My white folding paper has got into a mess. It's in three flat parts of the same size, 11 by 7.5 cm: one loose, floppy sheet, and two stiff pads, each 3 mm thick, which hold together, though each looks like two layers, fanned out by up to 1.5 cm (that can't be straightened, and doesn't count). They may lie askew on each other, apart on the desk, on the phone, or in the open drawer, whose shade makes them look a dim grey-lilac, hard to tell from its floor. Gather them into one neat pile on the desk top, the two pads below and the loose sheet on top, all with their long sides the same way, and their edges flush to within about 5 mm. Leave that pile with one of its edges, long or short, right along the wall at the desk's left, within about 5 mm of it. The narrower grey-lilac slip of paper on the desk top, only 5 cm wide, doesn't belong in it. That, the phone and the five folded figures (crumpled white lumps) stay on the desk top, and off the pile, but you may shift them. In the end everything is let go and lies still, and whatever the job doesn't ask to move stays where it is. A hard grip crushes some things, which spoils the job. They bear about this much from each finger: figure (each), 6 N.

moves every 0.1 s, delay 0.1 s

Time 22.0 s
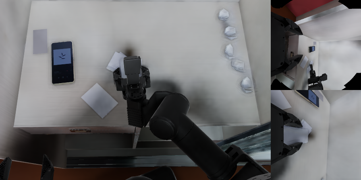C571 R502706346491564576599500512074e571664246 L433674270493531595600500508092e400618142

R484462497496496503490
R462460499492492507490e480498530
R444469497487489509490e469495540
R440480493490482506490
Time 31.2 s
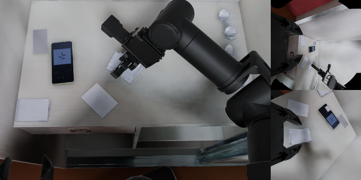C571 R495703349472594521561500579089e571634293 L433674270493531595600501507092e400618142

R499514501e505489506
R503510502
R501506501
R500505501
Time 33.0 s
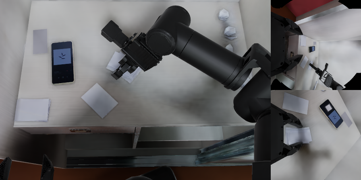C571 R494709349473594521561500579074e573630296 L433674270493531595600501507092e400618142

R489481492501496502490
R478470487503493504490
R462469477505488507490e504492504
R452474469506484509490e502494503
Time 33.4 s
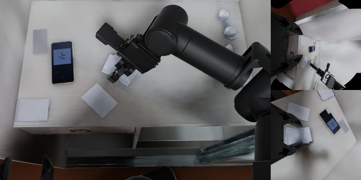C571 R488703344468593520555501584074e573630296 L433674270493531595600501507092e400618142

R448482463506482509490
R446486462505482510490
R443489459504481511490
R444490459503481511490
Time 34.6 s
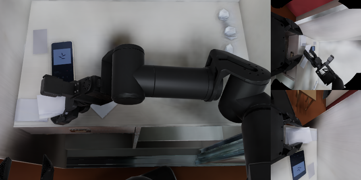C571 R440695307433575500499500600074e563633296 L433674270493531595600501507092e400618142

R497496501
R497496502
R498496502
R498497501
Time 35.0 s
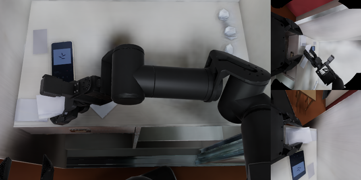C571 R440694307433574500499500600074e563633296 L433674270493531595600501507092e400618142

R499499501
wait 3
R484503500
R468507500
R457514498500498500490
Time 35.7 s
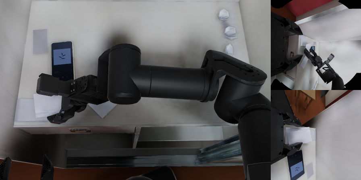C571 R436695308433574500500500600074e559634296 L433674270493531595600501507092e400618142

R456521499
R468526499
R479527498
R488520499
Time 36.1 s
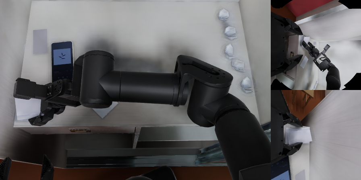C571 R420702308432573499498499600074e544636294 L433674270493531595600501507092e400618142

R489512497
R492507498
R494504498
R496503500
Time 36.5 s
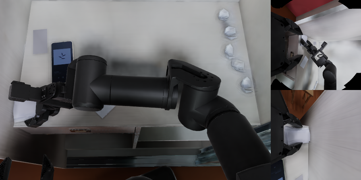C571 R416706307433574499498500600074e539637293 L433674270493531595600501507092e400618142

R497502500
R498502500500500499514
R498502500500500499514
R499501500500500500514
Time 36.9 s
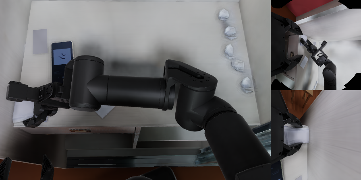C571 R414706307433574499498500600079e537637292 L433674270493531595600501507092e400618142

R501502500500500500507
R501502500
R502502500
R502502500
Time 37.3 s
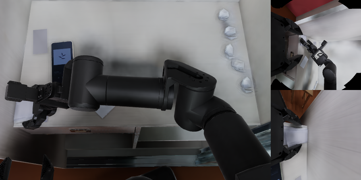C571 R414706308433574499498500600089e536636292 L433674270493531595600501507092e400618142

R502502500
R502496499
R501489499
R505476501
R510467503
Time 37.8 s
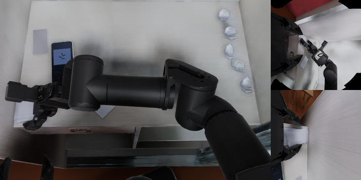C571 R415704306433574498498500600089e538636293 L433674270493531595600501507092e400618142

R512470505
R511476504
R507487502
R502494502
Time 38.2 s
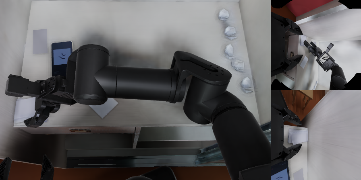C571 R420695307433574499498500600089e542633296 L433674270493531595600501507092e400618142

hold
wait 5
R512499502500507500500
R525499503501514499500
R543502500500521499488
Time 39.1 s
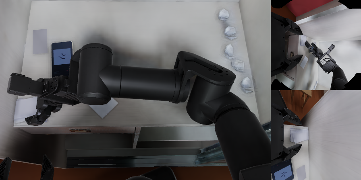C571 R423693309433574505506498600089e546636294 L433674270493531595600501507092e400618142

R554501499499526499488
R563503498498528499479
R565502496498528499485
R569504494496527497477e533533451
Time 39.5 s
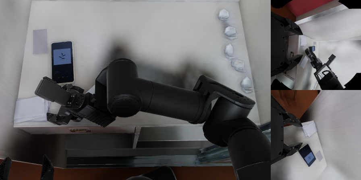C571 R446692311442575530542497591073e559648283 L433674270493531595600501507092e400618142

R570504493495525497483e532525453
R557504494494519498480
R545504494494513498487
R524502498497506499492
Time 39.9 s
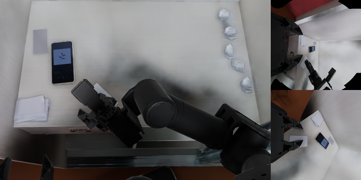C571 R471693309456580541568499574049e571656268 L433674270493531595600501507092e400618142

R508501499
hold
hold
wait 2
R491513504500500500489
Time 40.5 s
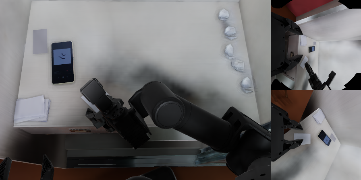C571 R475693308458581541570500572044e574657266 L433674270493531595600501507092e400618142

R482525509500500500489
R483526506499500500487
R487521504499499500493
R492516502500499500495
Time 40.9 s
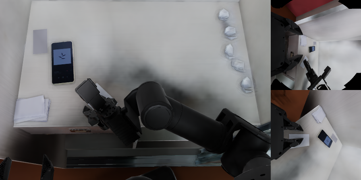C571 R470701312458581541570500571032e571657266 L433674270493531595600501507092e400618142

R495512501
R497508499
R499507499
R499504499499500500471
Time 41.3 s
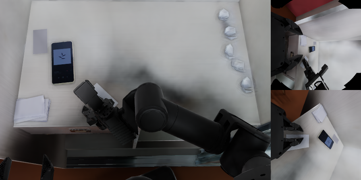C571 R468706312458580542570500572029e570658266 L433674270493531595600501507092e400618142

R500503499499500499471
R500501499500500500480
R500501500500500500492
R500501499500500500492
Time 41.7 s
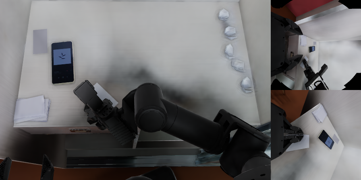C571 R468706312458581541570500572009e570658266 L433674270493531595600501507092e400618142

R500501499500500500492
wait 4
R500496499
R500492499
R498473501
R496456502
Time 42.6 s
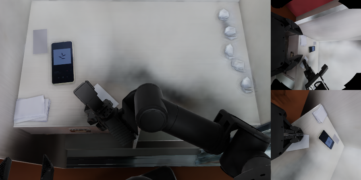C571 R469704311458581541570500572009e569658267 L433674270493531595600501507092e400618142

R484441509505499505492
R476437513507499507492
R459454517509496511492
R445472522511492514492
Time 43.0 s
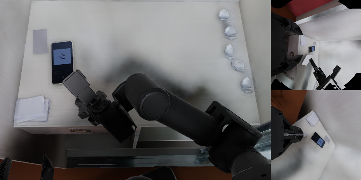C571 R461684314453576545569500573009e563656271 L433674270493531595600501507092e400618142

R455489513506483507492e496482528
R467497506501475501492
R482498510501474496492
R489499507501474494492
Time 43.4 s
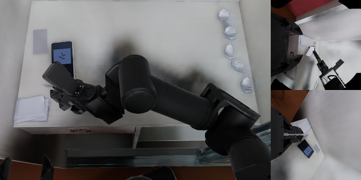C571 R444681317435569531545503589008e560649282 L433674270493531595600501507092e400618142

R491498504501474493492
R494499504501474492492
R496499504501479493492
R498498505502485494492
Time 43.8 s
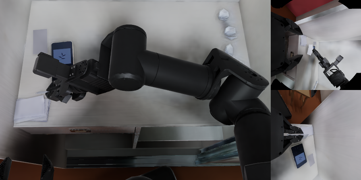C571 R440681316434575505509502600008e559634296 L433674270493531595600501507092e400618142

R499499503502492497492
R499498504
R500499502
R500498502
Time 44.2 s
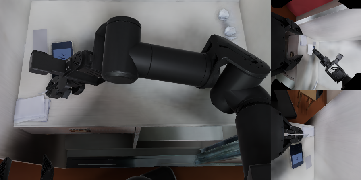C571 R440682316437578499499500600008e558627300 L433674270493531595600501507092e400618142

R500498502
hold
hold
hold
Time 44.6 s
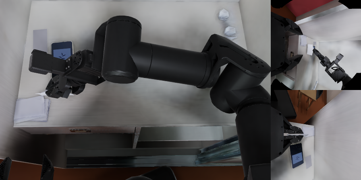C571 R440681316437578499499500600008e558627300 L433674270493531595600501507092e400618142

hold
hold
hold
hold
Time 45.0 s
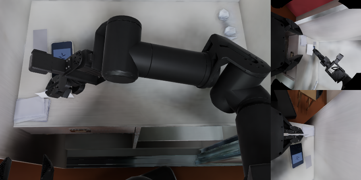C571 R440681317437577499499500600008e558627300 L433674270493531595600501507092e400618142

hold
hold
hold
hold
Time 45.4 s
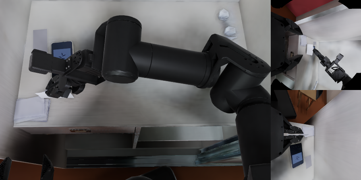C571 R440681317437577499499500600008e558627300 L433674270493531595600501507092e400618142

hold
hold
hold
hold
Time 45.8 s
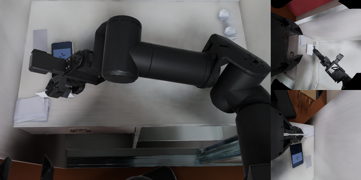C571 R440681317437577499499500600008e558627300 L433674270493531595600501507092e400618142

hold
hold
hold
hold
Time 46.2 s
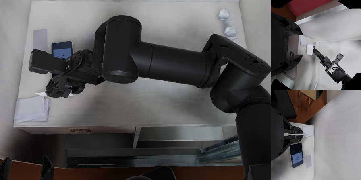C571 R440681317437577499499500600008e558627300 L433674270493531595600501507092e400618142

hold
hold
hold
hold
hold
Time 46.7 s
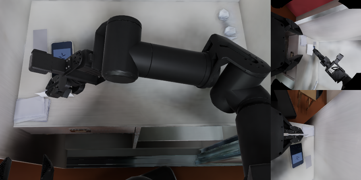C571 R440681317437577499499500600008e557627300 L433674270493531595600501507092e400618142

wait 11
R483501499
R466502499
R454503496
R451504497
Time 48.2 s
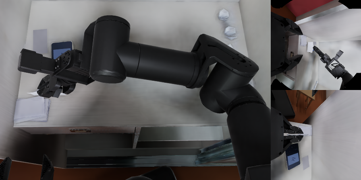C571 R431681317437577500499500600008e550627300 L433674270493531595600501507092e400618142

R465503496
R480502496
R490510489
R492517477
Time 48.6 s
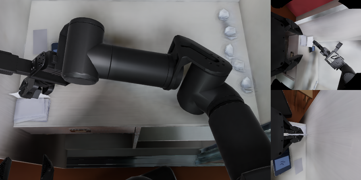C571 R419682316436577500499499600008e538627299 L433674270493531595600501507092e400618142

R495527467
R497530465
R498533470
R498534475
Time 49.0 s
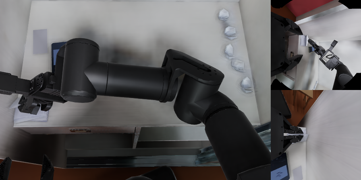C571 R417692306436577500499499600008e537633295 L433674270493531595600501507092e400618142

R499529482
R500523486
R499515492
R500511494
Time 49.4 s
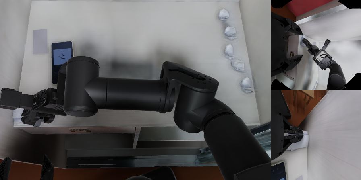C571 R417701301436577500499499600008e537638291 L433674270493531595600501507092e400618142

R500506496
R500503497
R500502498
R500502498
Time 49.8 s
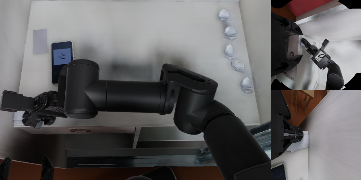C571 R417703300437577500499500600008e537638291 L433674270493531595600501507092e400618142

R500502498
hold
Re499496503
Re499496503
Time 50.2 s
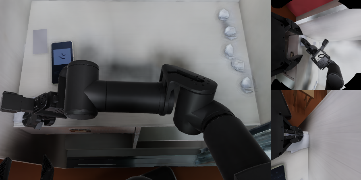C571 R417703299437577499499500600008e537638291 L433674270493531595600501507092e400618142

R500499502500500500514
R500500501500500500512
R500500501500501500510
hold
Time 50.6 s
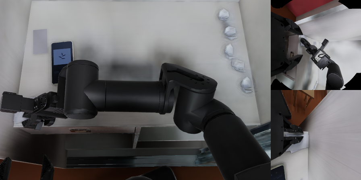C571 R417703299437577500499500600017e537638291 L433674270493531595600501507092e400618142

hold
hold
hold
R500495500500500500508
R500491500500500500508
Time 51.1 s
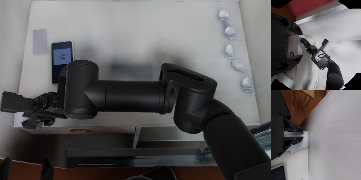C571 R417703299437577500499500600019e537638291 L433674270493531595600501507092e400618142

R500482501500500500509
R500477501500500500505
R506474505501500500517
R514476507501500500515
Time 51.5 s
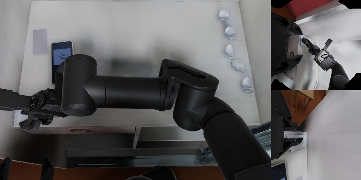C571 R417697299437578499499500600031e538636293 L433674270493531595600501507092e400618142

R532478517500500500532
R546479524500500501525
R544486526501501500527
R533492518501500500516
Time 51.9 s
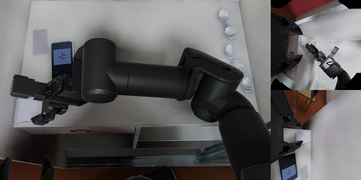C571 R430689305437578499499500600062e548633297 L433674270493531595600501507092e400618142

R516496508500500500509
R506498504
hold
hold
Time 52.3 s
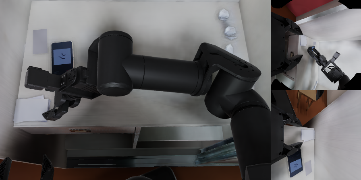C571 R437687309437578500499500600074e555631298 L433674270493531595600501507092e400618142

hold
hold
hold
hold
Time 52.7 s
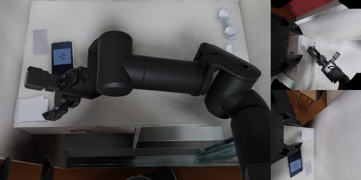C571 R437687309437578499499500600074e555631298 L433674270493531595600501507092e400618142

hold
hold
hold
hold
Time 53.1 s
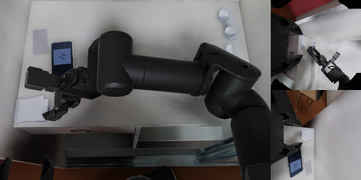C571 R437687309437578499499500600074e555631298 L433674270493531595600501507092e400618142

hold
hold
hold
hold
